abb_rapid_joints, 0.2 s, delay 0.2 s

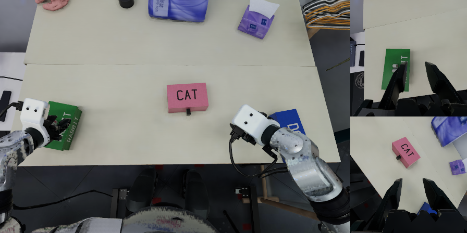R joints -81 -85 54 -23 60 53 35, 315 -124 198, 47 42 -77, 86 -40 31, 43. L joints 36 83 54 -8 -70 63 -20, 227 371 142, 63 1 -77, 1 -100 0, 37. Camera 146 34 691, 27 2 -96, 19 -98 3
T_ROB_R: MoveAbsJ [-80.6,-85.0,54.1,-23.2,59.8,53.1,35.3], vmax, fine, tool0;
T_ROB_R: g_MoveTo 42.7;
T_ROB_L: MoveAbsJ [35.7,82.7,53.9,-8.4,-70.4,62.8,-20.1], vmax, fine, tool0;
T_ROB_L: g_MoveTo 37.0;

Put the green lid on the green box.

T_ROB_R: g_MoveTo 42.8;
T_ROB_L: MoveAbsJ [33.0,84.1,54.7,-10.1,-76.3,66.7,-14.3], vmax, fine, tool0;
T_ROB_L: g_MoveTo 37.9;
